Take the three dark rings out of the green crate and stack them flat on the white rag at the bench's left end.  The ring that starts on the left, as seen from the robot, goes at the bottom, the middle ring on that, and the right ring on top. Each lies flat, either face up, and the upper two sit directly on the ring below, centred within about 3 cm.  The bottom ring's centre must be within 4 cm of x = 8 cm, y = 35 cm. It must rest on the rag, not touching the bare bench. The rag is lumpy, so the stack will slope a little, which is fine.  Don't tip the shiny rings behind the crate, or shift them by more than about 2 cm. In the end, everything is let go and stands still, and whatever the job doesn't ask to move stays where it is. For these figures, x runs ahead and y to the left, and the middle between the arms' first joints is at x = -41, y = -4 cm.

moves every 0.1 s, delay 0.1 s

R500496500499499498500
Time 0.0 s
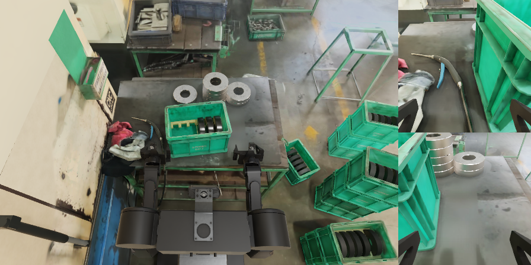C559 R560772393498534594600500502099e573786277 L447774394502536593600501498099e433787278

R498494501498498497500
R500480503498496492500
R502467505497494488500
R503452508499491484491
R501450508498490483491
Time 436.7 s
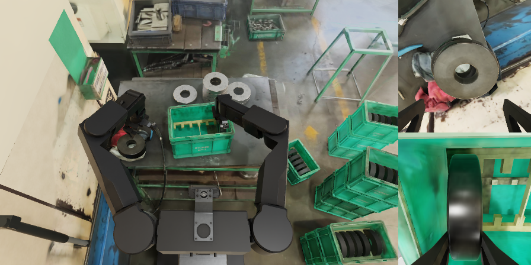C559 R529765426503600503401503488031e570687367 L420761405481597485463479410084e412675358

R504480508503502504490e512496497
R504486508503501504490
R504487507503501503490
R505487507502502503490
R504487506502501503490
R504487507503501503490
R504487507503501503490
R504487507503501503490
R504487507503501503490
R504487507502501503490
R504487506502501503490
R505487507503502503490
R504487507503502503490
R504487507503501503490
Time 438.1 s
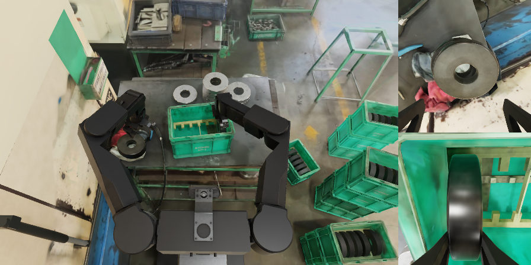C559 R529763426503600503401503489031e571687367 L420761405481597485463479410084e412675358

R504487507503501503490
R504487507502501503490
R504484506502501503490e510496497
R504478508504501503490e513496497
R503475508504501504490e514496496
R503480507503501504490e512496497
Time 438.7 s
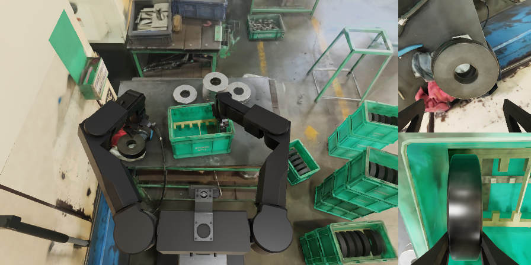C559 R529761426503600503401504488031e572687367 L420761405481597485463479410084e412675358

R504485507503501503490
R503487507503501503490
R503486507503501503490
R503487506503501503490
R503487507503501503490
R503487506503500503490
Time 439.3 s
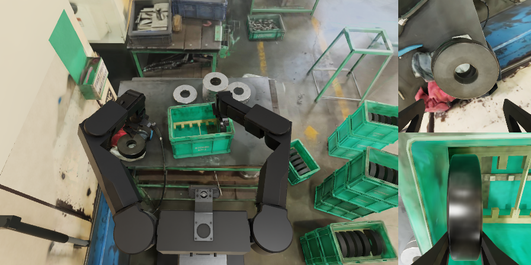C559 R529760426503600504401503489031e573687367 L420761405481597485463479410084e412675358

R503487506503500503490
R503487506503501503490
R503486507503501503490
R503487507503500503490
R503487507503501503490
R504487507503501503490
R504486507503501503490
R503484506503501503490e510497497
R503478507503500504490e512496497
R503476507504500504490e513496496
R503480507504501504490e512496497
R503484506503501504490
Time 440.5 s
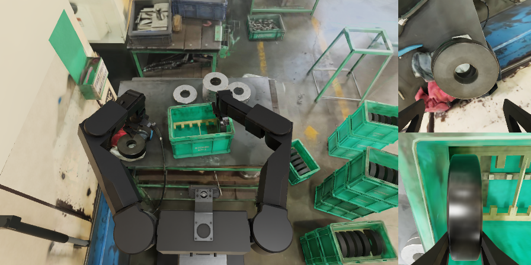C559 R529757426502600505401503488031e574687367 L420761405481597485463479410084e412675358

R503486505502501503490
R503486506503500503490
R503486506503500503490
R503486506503501503490
R503486506503501503490
R503486505503500503490
R503486506503500503490
R503486506502501503490
R504486506503501503490
R503486506503501503490
R503486506503500503490
R503486506503500503490
R503484505503500504490e509496497
R503481505503500504490e511496497
R503479505503501504490e512496497
R502480507503501504490e510496497
R502483506503500504490
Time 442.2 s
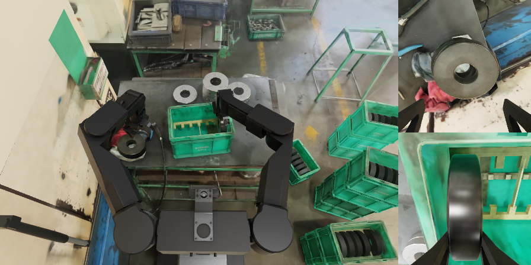C559 R529756426502600504401502489031e575687366 L420761405481597485463479410084e412675358

R503485507504500503490
R503485506503500503490
R504485506503500503490
R503485507504501503490
R503485506503501503490
R503485506503500503490
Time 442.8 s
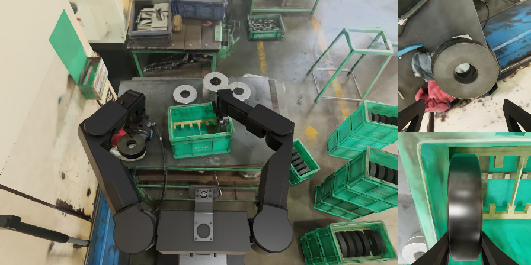C559 R529756426502600504401502489031e575687366 L420761405481597485463479410084e412675358

R503485507503500503490
R503485506503500503490
R503485507504501503490
R503485507504501503490
R503485506503500503490
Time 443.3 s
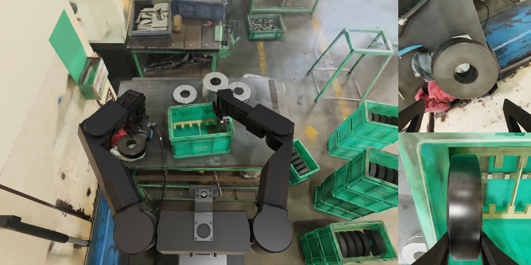C559 R529756426502600504401502489031e575687366 L420761405481597485463479410084e412675358

R503485506503500503490
R503485506503500503490
R497485505503500503490e505496498
R487486504503500503490e498497500
R482487503503499503490e494497501
R484487503503498504490e497497500
R486487503503498504490
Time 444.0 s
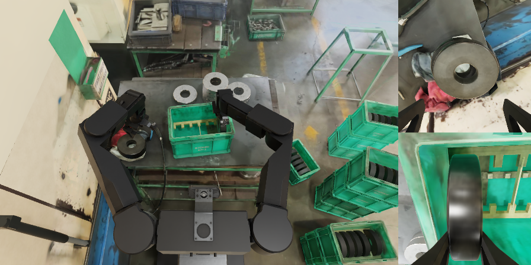C559 R528756426502600504401503490031e574687367 L420761405481597485463479410084e412675358

R492487503502498504490
R495487504503499503490
R496486505503500503490
R496487505503499503490
R496487505503499503490
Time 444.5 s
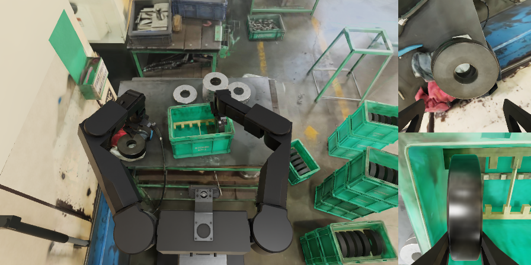C559 R526756425502600504401502489031e573687367 L420761405481597485463479410084e412675358

R496487505502499503490
R496487505503499503490
R496487506503500503490
R496487505502500503490
R496487505503499503490
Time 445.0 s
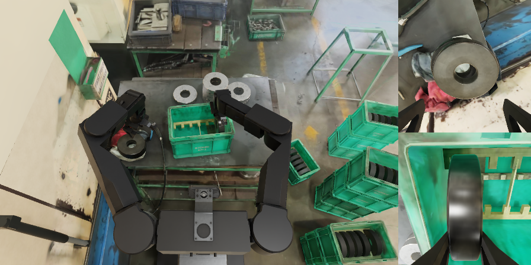C559 R526756425502600504401502489031e573687367 L420761405481597485463479410084e412675358

R496487506503500503490
R496487505503500503490
R493489505503499503490e502498499
R489493505503499504490e498500500
R487495504503499504490e496502501
R488495503502499503490e497501501
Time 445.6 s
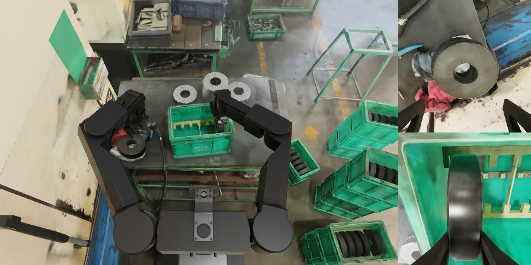C559 R526756426501600506401502489031e573687367 L420761405481597485463479410084e412675358

R492495502501499503490
R496494503501500503490
R498493504501501503490
R498492505502501503490
R498493505502500503490
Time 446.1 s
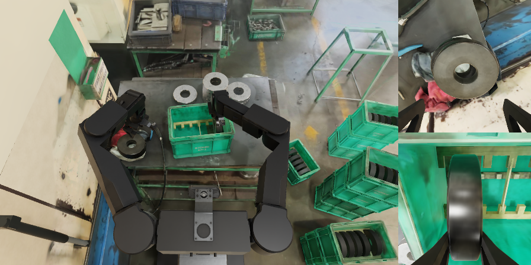C559 R524756425501600505401502488031e572687367 L420761405481597485463479410084e412675358

R498492505501500503490
R498492505501500503490
R498493505502501503490
R498492505502501503490
R497492504502500503490
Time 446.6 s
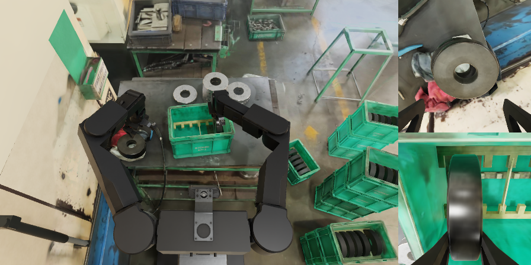C559 R524756425501600505401502488031e572687367 L420761405481597485463479410084e412675358

R497493504502500503490
R497493504502500503490
R497493504501500503490
R498498502e502502500
R499509498499500501490e501506501
R500514496498500500490e500509501
R500511497e500508501
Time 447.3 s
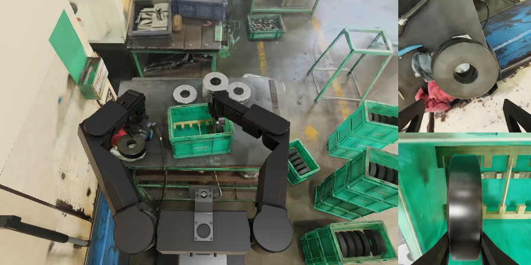C559 R523757425501600505401501489031e571688367 L420761405481597485463479410084e412675358

R500511497
R500511498
R500511498
R500511498
R501511497
R501511497
R501511497
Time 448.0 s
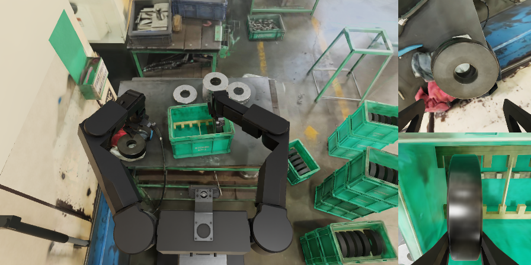C559 R523757425501600505401502489031e571688367 L420761405481597485463479410084e412675358

R501511497
R501510496
R501510496
R501510496
R501508496
R501506497
R501506497
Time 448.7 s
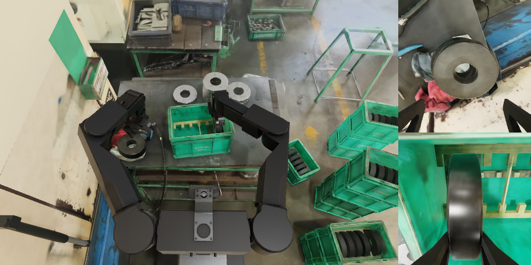C559 R523757426500600506401501489031e571688367 L420761405481597485463479410084e412675358

R501505497
R500505497
R500505497
R501505497
R501505497
R500505497
R499505497
R500505497
R500504498
R500505498
R500504498
R501504498
R501504498
R501502499
R500499500
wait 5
R500499501501500500505
R500499501
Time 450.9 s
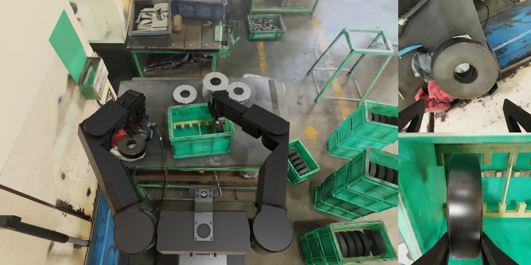C559 R523757426500600506401501489031e571688367 L420761405481597485463479410084e412675358

hold
hold
hold
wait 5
R500499500500500500506
hold
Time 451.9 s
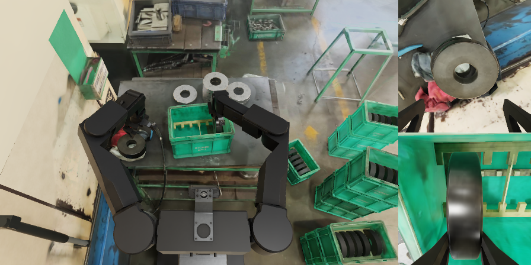C559 R523757426500600506401501489031e571688367 L420761405481597485463479410084e412675358

hold
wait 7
R500499500500500500508
R500500500
Re496491500
R500501500e496490500
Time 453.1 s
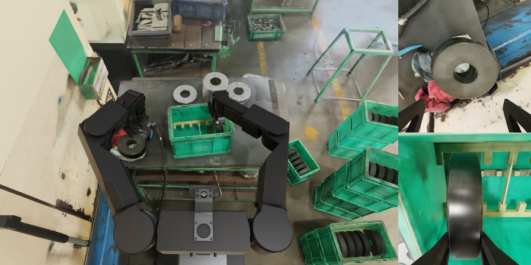C559 R523757426499600507401500489032e571688367 L420761405481597485463479410084e412675358

R501502497499500499514
R499501499
R498502499500499500496
R499502500500499500489
R499503500
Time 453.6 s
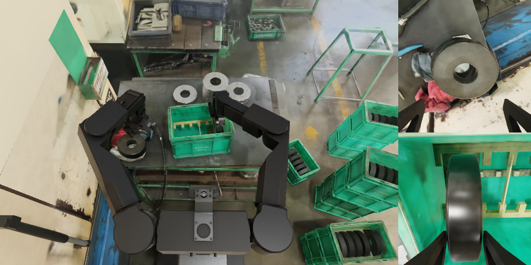C559 R523758426499600506401500489036e571687367 L420761405481597485463479410084e412675358

R499503501e495494500
R500504501500500499505e494494500
R501502502501500498505
R498498504
R497499503
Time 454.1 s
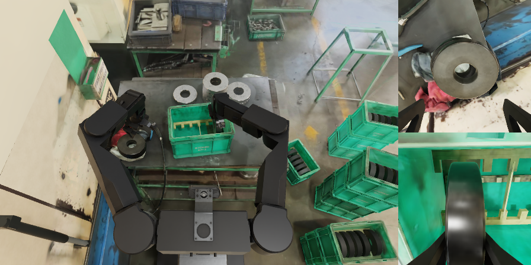C559 R524761424499600503401499489036e570687367 L420761405481597485463479410084e412675358

R497499503
R497499503
R497498503
R497498503
R497498503
R497498503
R498499502
R500499502
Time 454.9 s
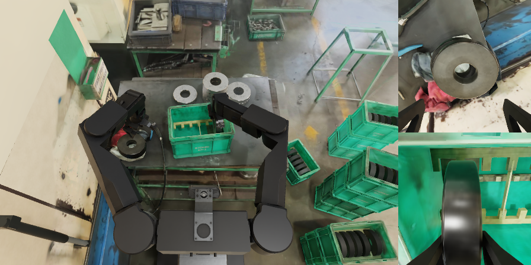C559 R523761425499600504401500489037e570687368 L420761405481597485463479410084e412675358

R500499502
R500499502
R500499502
R500499501
hold
hold
